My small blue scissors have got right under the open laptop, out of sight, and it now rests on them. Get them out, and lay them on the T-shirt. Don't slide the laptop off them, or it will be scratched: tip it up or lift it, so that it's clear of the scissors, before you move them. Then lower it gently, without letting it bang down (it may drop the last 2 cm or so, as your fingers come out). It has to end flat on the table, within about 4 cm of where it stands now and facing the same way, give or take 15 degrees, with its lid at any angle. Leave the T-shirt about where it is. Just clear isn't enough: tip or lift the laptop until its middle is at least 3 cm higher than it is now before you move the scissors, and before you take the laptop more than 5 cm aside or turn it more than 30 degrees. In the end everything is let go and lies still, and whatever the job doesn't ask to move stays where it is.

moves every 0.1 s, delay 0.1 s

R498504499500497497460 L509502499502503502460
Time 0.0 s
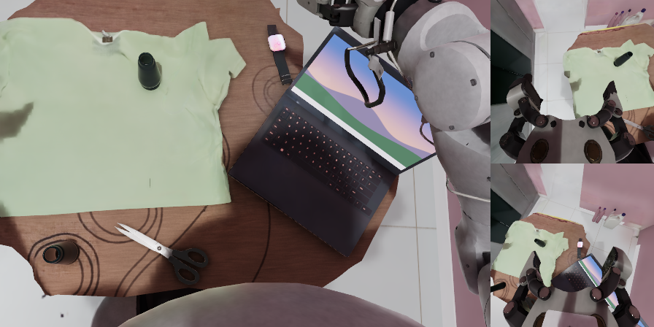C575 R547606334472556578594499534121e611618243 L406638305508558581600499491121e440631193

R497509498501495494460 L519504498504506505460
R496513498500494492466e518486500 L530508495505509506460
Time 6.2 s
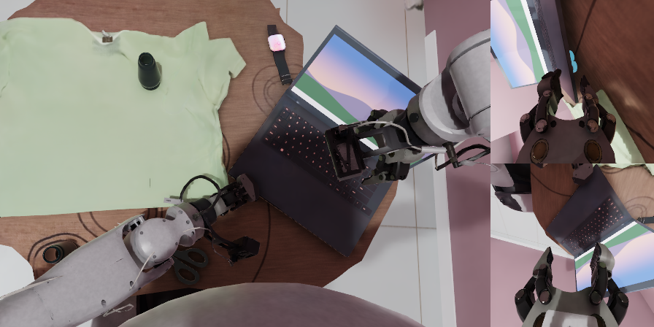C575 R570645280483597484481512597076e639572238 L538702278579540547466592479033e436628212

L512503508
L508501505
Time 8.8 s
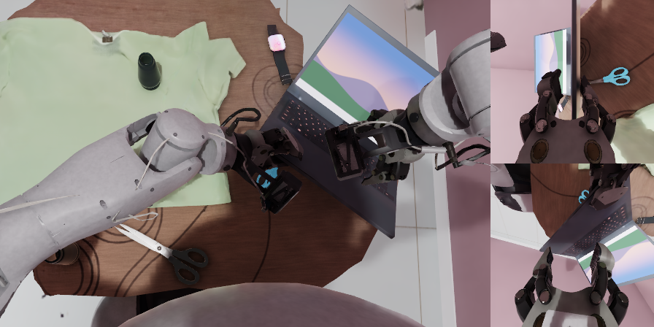C575 R570645280483597484481512597076e639572238 L551670289588546510465578448034e436617236

L501496502
L501496502
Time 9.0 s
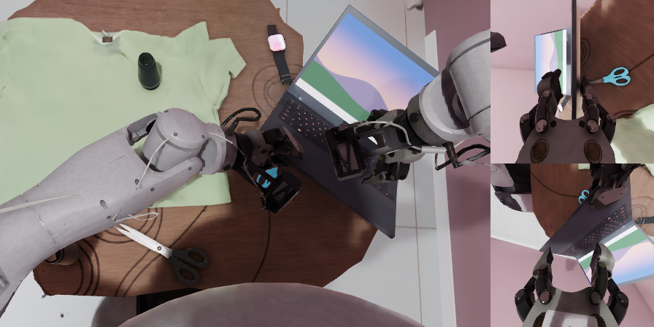C575 R570645280483597484481512597076e639572238 L552669289588546510465578448034e436617236

L501497502
L501497502
L501498502
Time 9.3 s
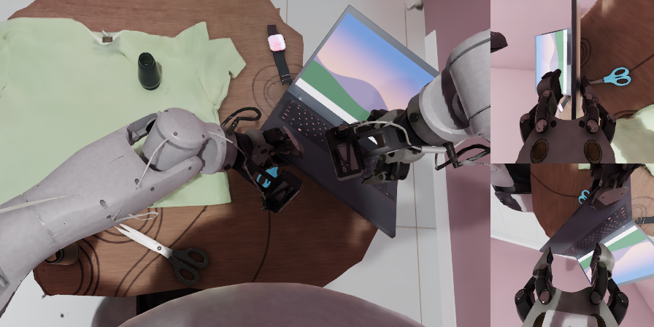C575 R570645280483597484481512597076e639572238 L552669290588546510465578448034e436617236

hold
hold
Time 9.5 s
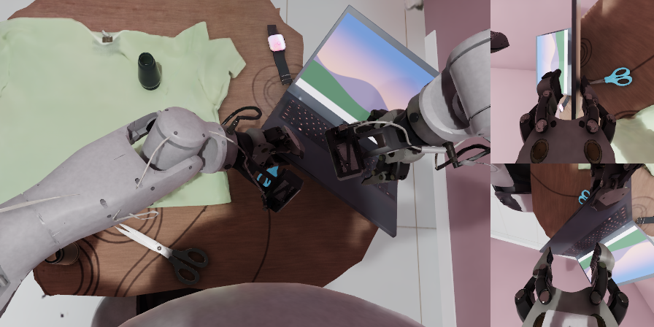C575 R570645280483597484481512597076e639572238 L552669290589545510466578448034e436617236

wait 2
R498501493501498502500 L499500500499501499500
R497502486502496505500 L498500500499502499500
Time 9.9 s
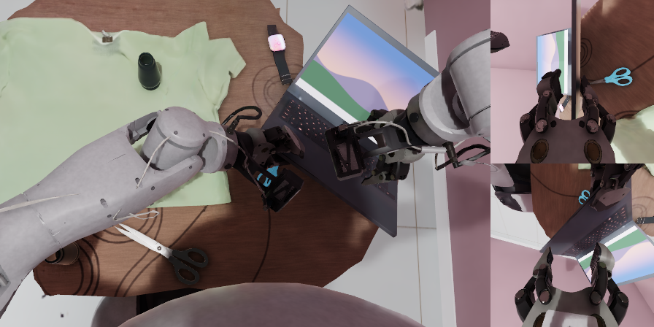C575 R569645280481597486480511597076e640569237 L552669290589545509466578448034e436617236

R496507479503493506500 L498500501499503498500
R495511479503491505500 L498499501498505497500
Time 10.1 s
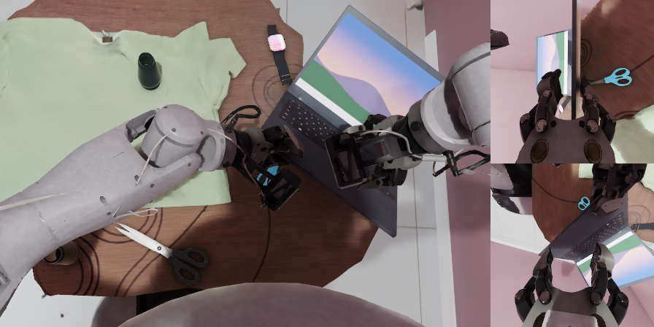C575 R568646278477596487477507597076e640566236 L552668290589544508466578448034e437616237

R491515475502488506500 L497501501498505497500
R487518475503487507500 L496501501498505497500
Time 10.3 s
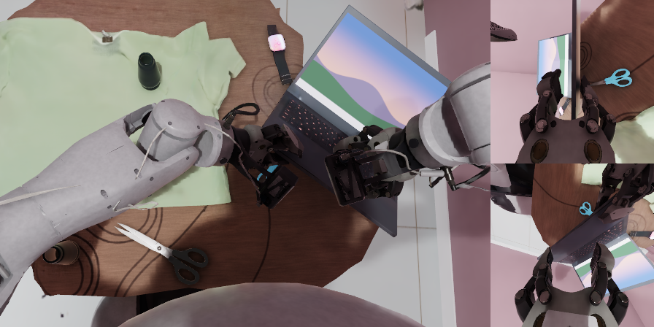C575 R566648274474596488469503595076e641562234 L551668290591542504466579448034e437616238

R486521473502485505500 L495501501497506497500
R484522472502483505500 L495501502497506497500
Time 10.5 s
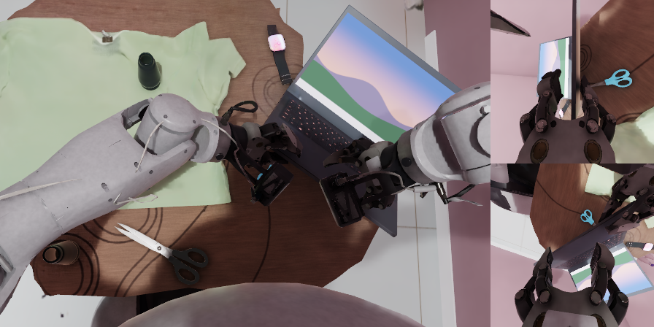C575 R564652270471595488460499591076e641561234 L551668290592540500466579448034e438615240

R482524472503482504500 L496500503497506497500
R483526472503482502500 L495501502497506497500
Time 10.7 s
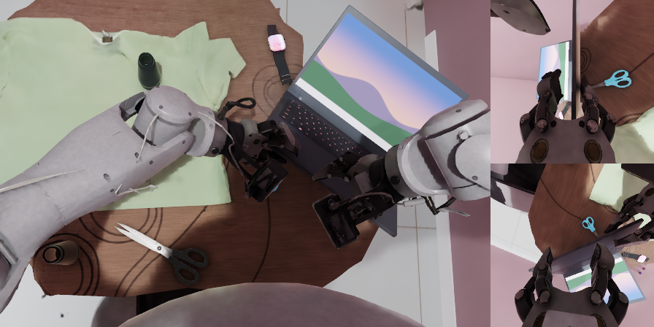C575 R561658265470595488446494584076e640565235 L550668290593536493466578448033e441613242

R484527476504482500500 L495501502498505497500
R485528480505483499500 L496502502498504497500
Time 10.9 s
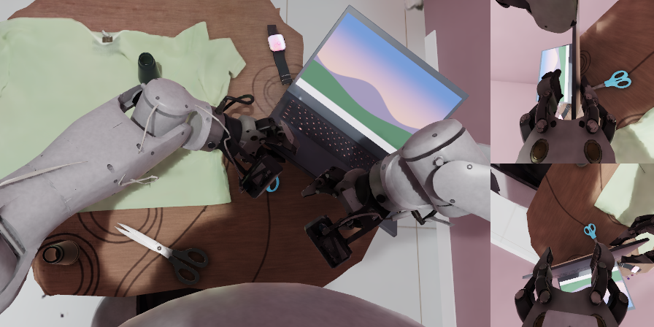C575 R559663261472595487438492578076e640569236 L550667290593534490466578448033e442612243

R485528486507485498500 L497502502498503498500
R486529490508486497500 L497501502499503499500
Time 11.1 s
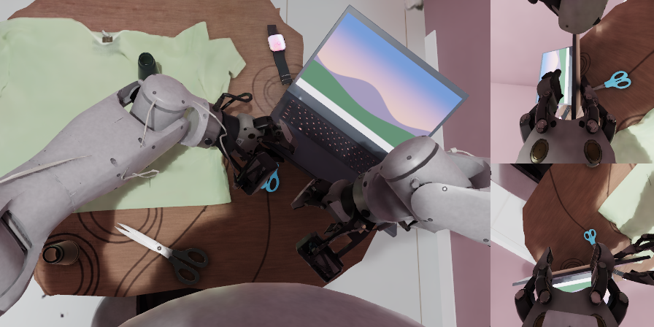C575 R557668259475596490428489569076e639576237 L549667290594532487466579448033e444612244

R486529495509487495500 L497501501
R486528498510487495500 L498501501
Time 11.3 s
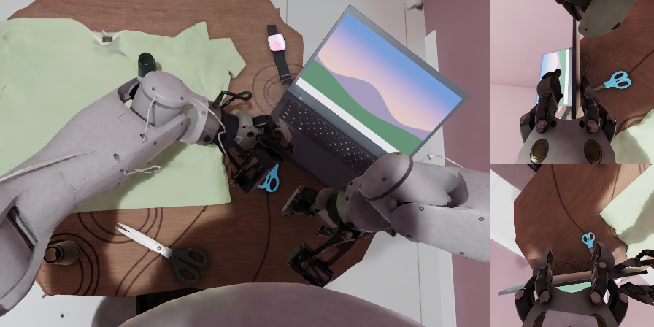C575 R555674258480598494421487560076e637583238 L549667291594531485466579449033e446611245

R484524503512488495500 L498502500
R487522506513489494500 L498502500
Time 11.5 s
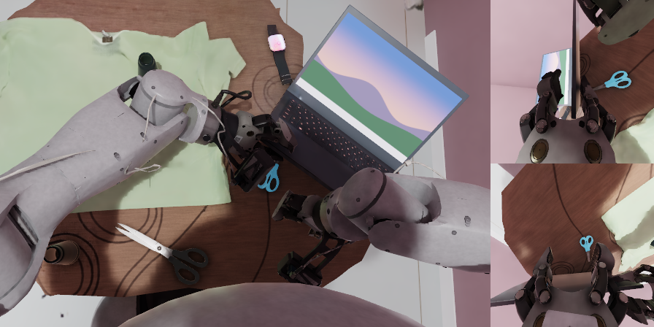C575 R552681259485599503415486550076e633591240 L549667291594531485466579449033e446611245

R487520508513489494500 L498502500
R489519509513490493500
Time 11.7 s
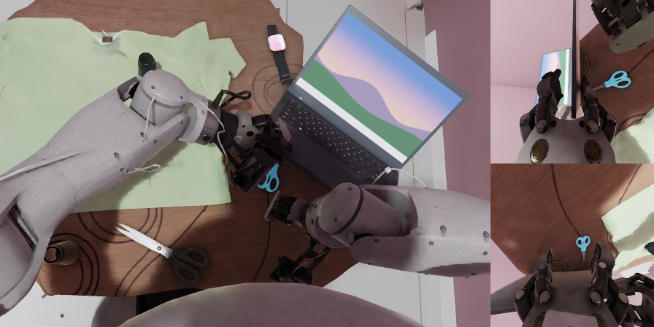C575 R550685260489599510411485544076e631595243 L549667291594531484465579449033e446611245

R491517512513489493500
R492515513513489493500
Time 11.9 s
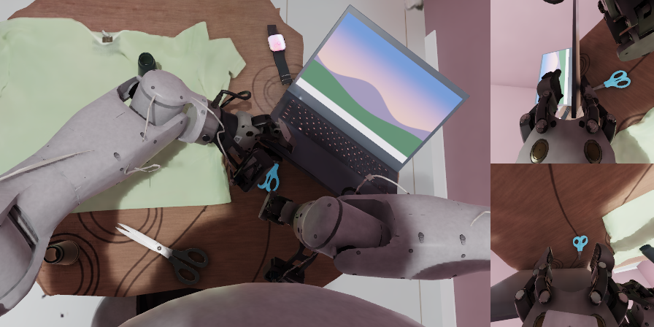C575 R548689263494598521407487534076e626599247 L549668291594531484465579449033e446611245

R496512516513489492500
R497511515512489492500
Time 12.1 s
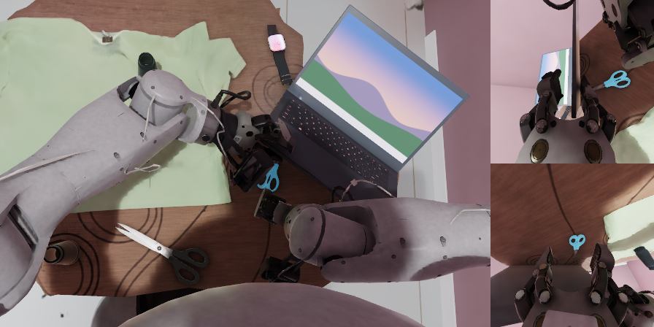C575 R548692266498595530404490525076e622601251 L548668291594531484465579449033e446611245

R498506511508493495500
R499504509505495495500e486499518
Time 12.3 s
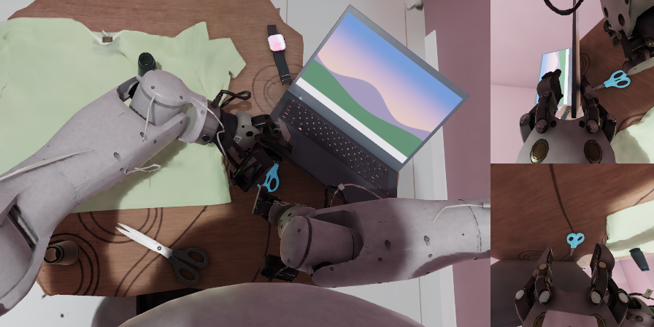C575 R548693268499594535402492520076e620602254 L548668291594531484465579449033e446611245

R500503511506494494500e485498521
R499502513507493495500
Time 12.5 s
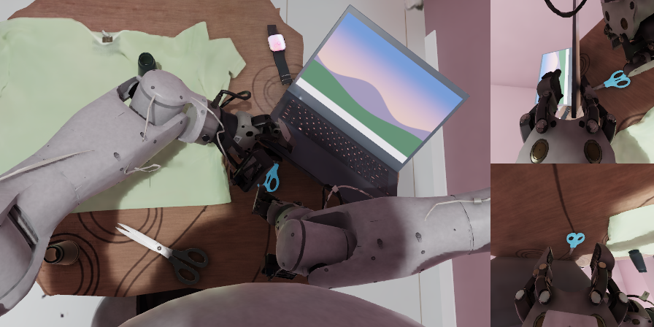C575 R548694271502592539401496515076e617602258 L548668291594531484465579449033e446611245

R499502508504496497500
R500502506502497497500
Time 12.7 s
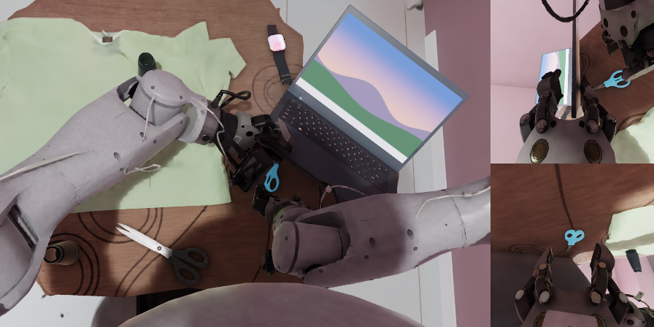C575 R548695272503590543401498512076e615602260 L548668291594531484465579449033e446611245

R499501507502496496500e487495516
R499501508503495496500e486495517
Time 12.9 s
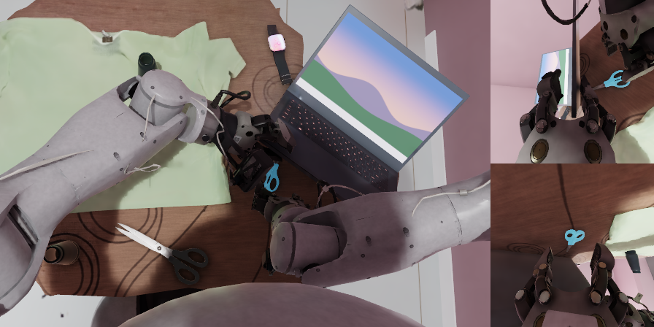C575 R548695273505590543400501509076e613602263 L548668291594531484465579449033e446611245

R498501509504495497500
R499501507503496497500
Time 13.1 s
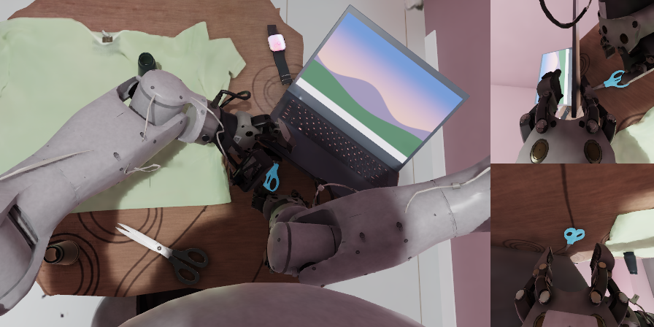C575 R548695275505589545400503506076e611601265 L548668291594531484465579449033e446611245

R499501503e492497509
Re494497507
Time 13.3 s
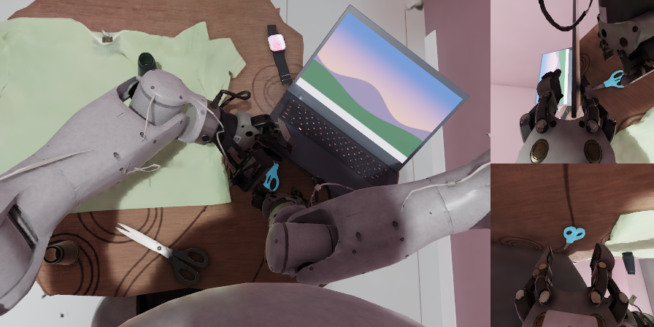C575 R548696276506588547400504504076e610601266 L548668291594531484465579449033e446611245

hold
hold
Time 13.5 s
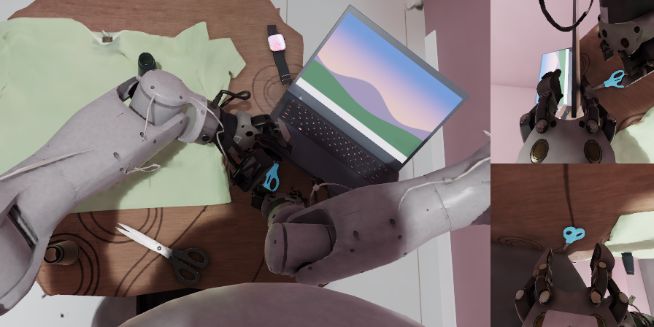C575 R548696276506588547400505504076e608600268 L548668291594531484465579449033e446611245

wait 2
R500508505
R500514508500499500500
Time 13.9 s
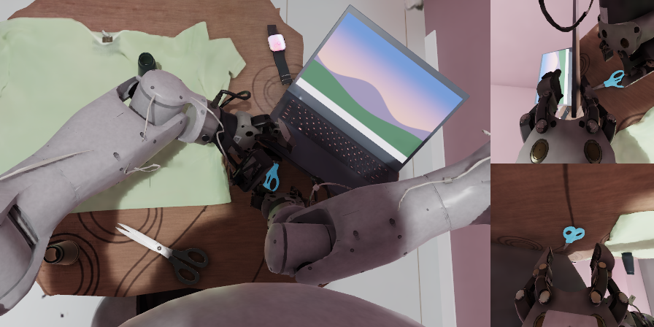C575 R548696276506588547400505504076e608600268 L548668291594531484465579449033e446611245

R500514510e485494514
R500511507500498500500e483492517
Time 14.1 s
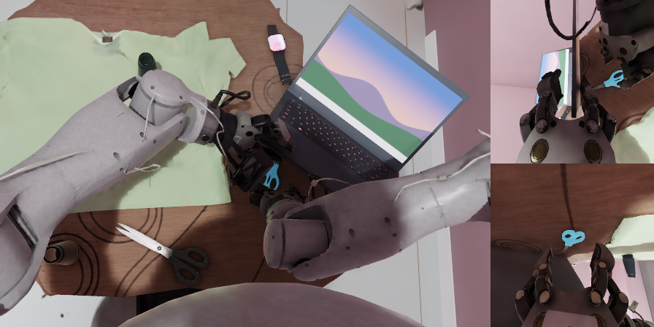C575 R548699277506588547400504504076e606600269 L548668291594531484465579449033e446611245

R499508508
R500507506
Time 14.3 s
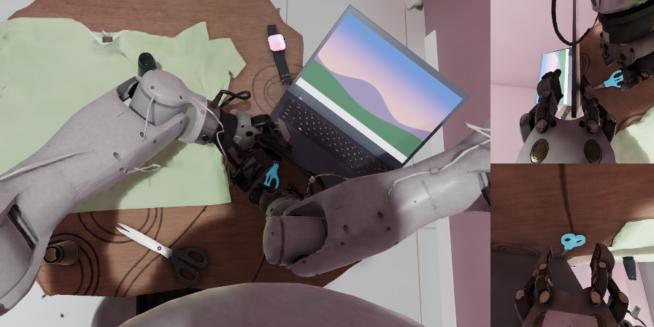C575 R548702279505588547400504502076e603599273 L548668291594531484465579449033e446611245

R500506504
R500506503e484494512
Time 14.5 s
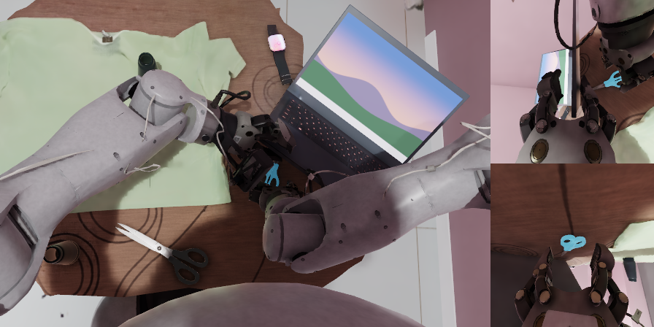C575 R548703280505588547400504502076e602598274 L548668291594531484465579449033e446611245

R500506503e481492515
R499504506
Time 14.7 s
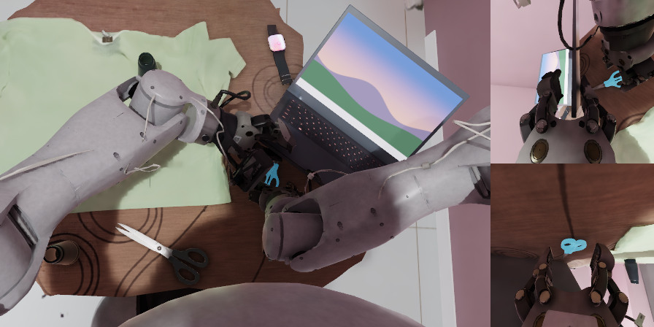C575 R548705280505588547400504502076e599597276 L548668291594531484465579449033e446611245

R499504504
R500503501
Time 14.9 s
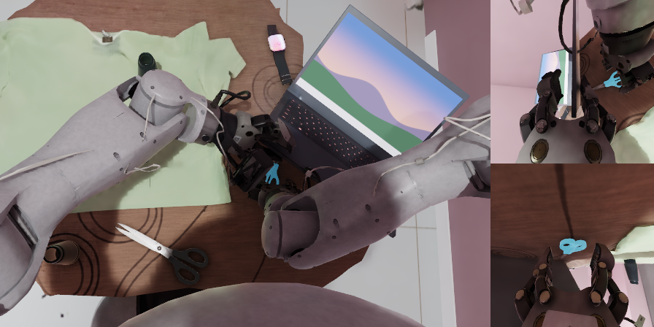C575 R548705281505588547400505502076e598597277 L548668291594531484465579449033e446611245

Re493498504
Re494498504
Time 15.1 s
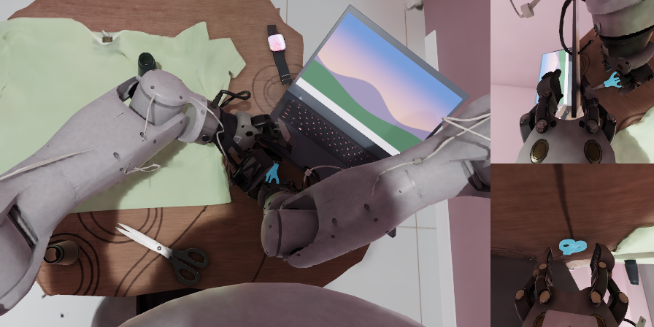C575 R548706281505588547400504502076e597596277 L548668291594531484465579449033e446611245

hold
hold
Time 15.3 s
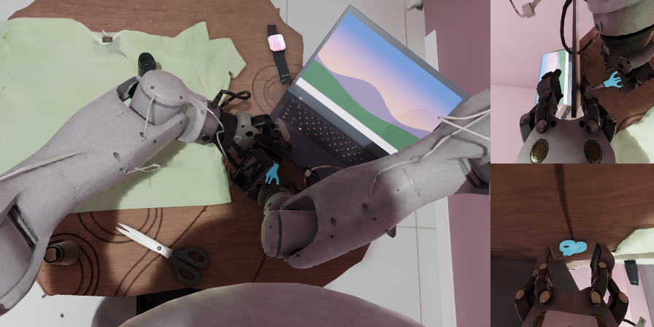C575 R548706281505588547400504502076e596596278 L548668291594531484465579449033e446611245

hold
R500500500500500500460
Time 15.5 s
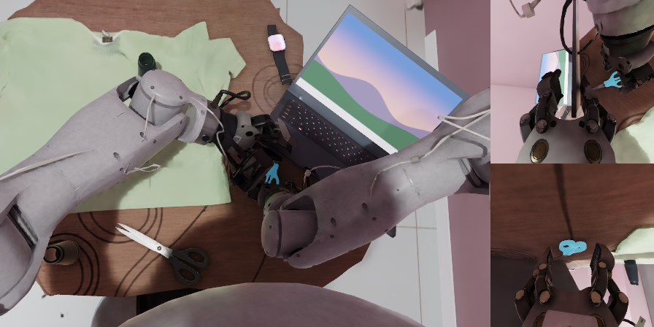C575 R548706281505588547400504501076e596596278 L548668291594531484465579449033e446611245

R500500500500500500460
R500500500500500500460
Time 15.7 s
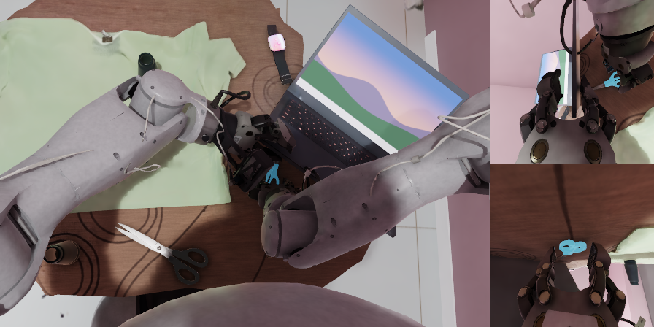C575 R548706281505588547400504501055e596596278 L548668291594531484465579449033e446611245

R500500500500500500460
R500500500500500500460
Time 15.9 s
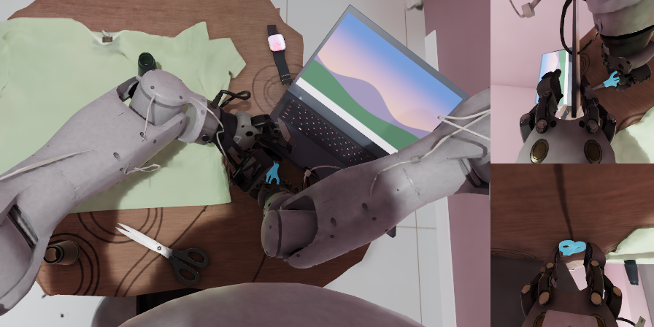C575 R548706281505588547400504501047e596596278 L548668291594531484465579449033e446611245

R500500500500500500460
R500495497
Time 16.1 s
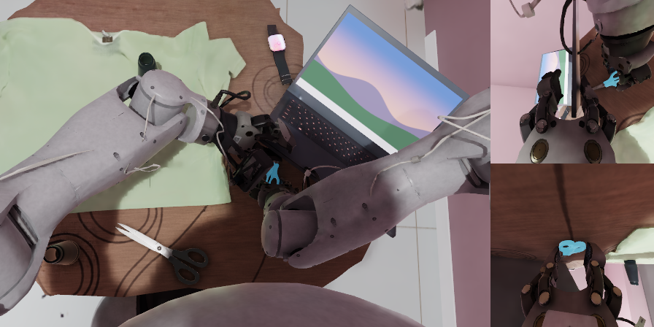C575 R548706281505588547400504501047e596596278 L548668291594531484465579449033e446611245

R499489495
R498480488
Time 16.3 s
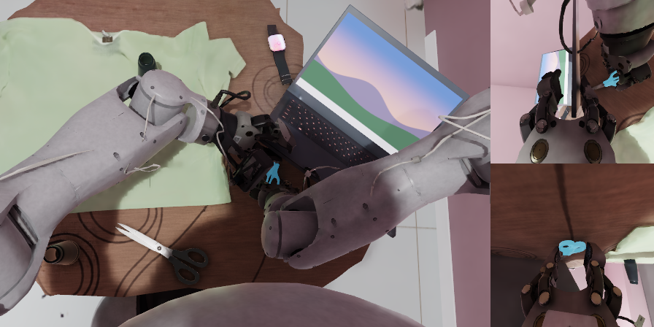C575 R548704280505588547400505501047e597595278 L548668291594531484465579449033e446611245

R498472485e499487507
R498482489e496489507
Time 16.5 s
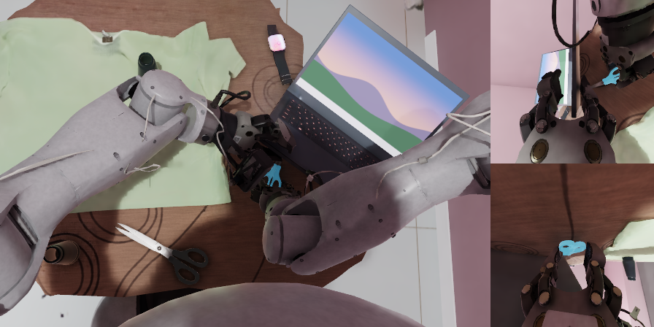C575 R548699277506588547400505503047e597594279 L548668291594531484465579449033e446611245

R497493498
hold
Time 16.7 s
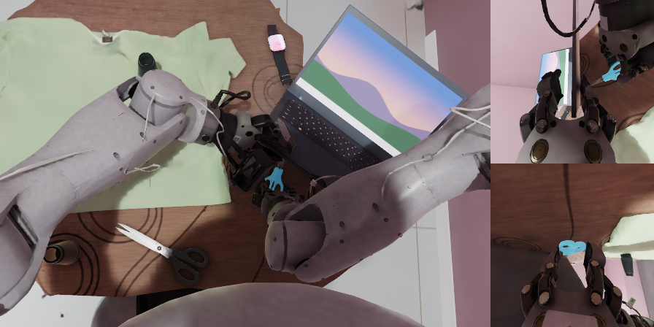C575 R547697277505588547400505502047e597592280 L548668291594531484465579449033e446611245

hold
hold
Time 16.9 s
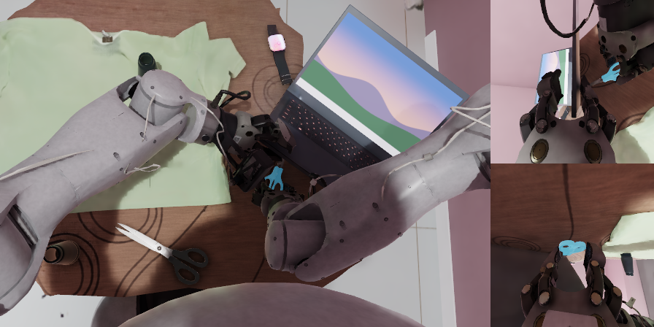C575 R547697277505588547400504502047e597592280 L548668291594531484465579449033e446611245

R499500498
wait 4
R501495490497503501490
R501490481494506503490
R503485478492508504490
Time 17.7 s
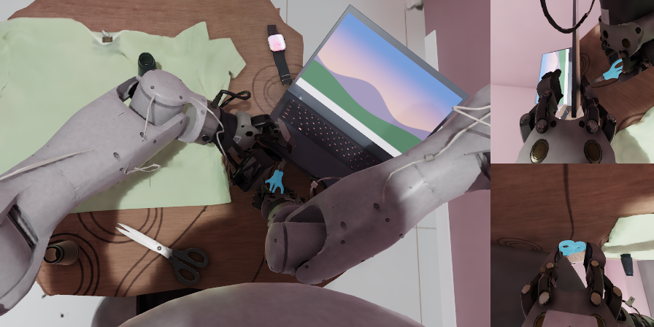C575 R547696274505590544400504504047e598592279 L548668291594531484465579449033e446611245

R506482480491510504490e512482502
R508480480489511503490e513478502
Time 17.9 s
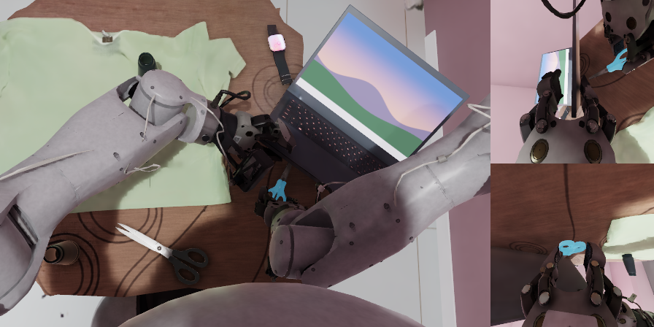C575 R549692267505593536401501512047e601589279 L548668291594531484465579449033e446611245

R509479480488511502490
R510480477486511501490
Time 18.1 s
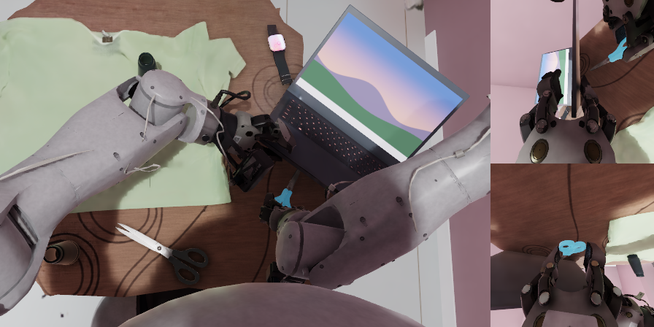C575 R551688262507596526402502519047e604585279 L548668291594531484465579449033e446611245

R509481476485511501490
R508483476485511501490
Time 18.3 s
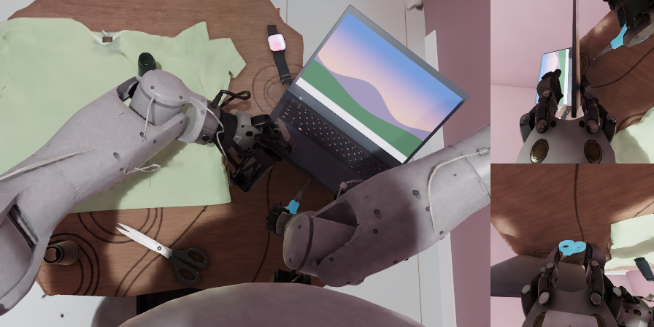C575 R553684256508599514404504526047e608582277 L548668291594531484465579449033e446611245

R509486475485510501490e516482494
R509489475485510501490e514483494 L500503498502498500500
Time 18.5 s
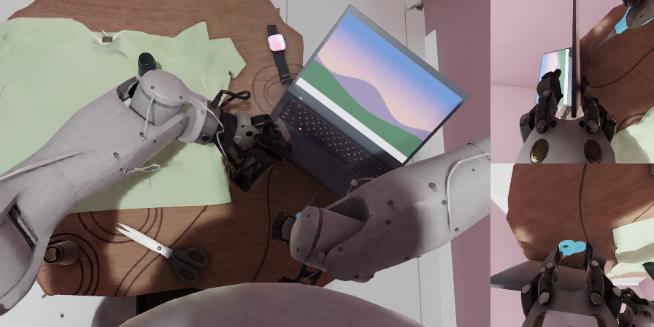C575 R554682251508600505405506531047e611579276 L548668291594531484465579449033e446611245

R510491476485510500490 L499505495504497500500
R510492477485510500490 L498509491506495499500
